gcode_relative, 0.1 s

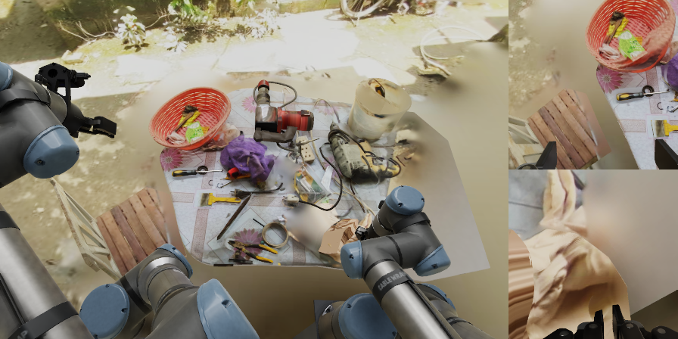R 221 -405 67, -5 -6 -100, -56 -82 7, 12. L 370 366 417, 45 -1 -89, 1 -100 1, 87. Camera -105 -34 973, 57 0 -82, 3 -100 1

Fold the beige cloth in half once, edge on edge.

T1 G91 G1 X0.0 Y0.0 Z0.0 A0.0 B0.0 C0.0 S0.0
